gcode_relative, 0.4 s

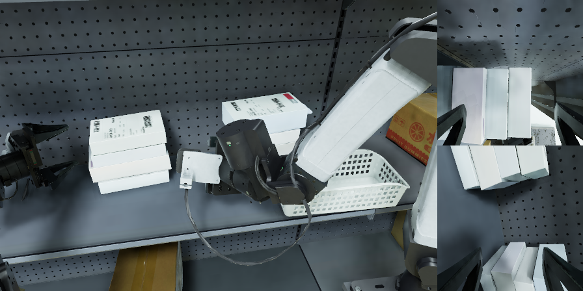R 287 -8 110, 88 35 -33, 40 -13 91, 62. L 364 301 111, 62 -78 -3, 4 -1 100, 90. Camera -251 40 503, 83 -10 -56, -12 -99 0

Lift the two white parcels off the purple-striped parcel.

T1 G91 G1 X15.1 Y25.5 Z-28.6 A-6.0 B-5.7 C8.6 S62.9
T2 G91 G1 X1.2 Y-7.2 Z0.4 A0.0 B0.0 C0.0 S88.9
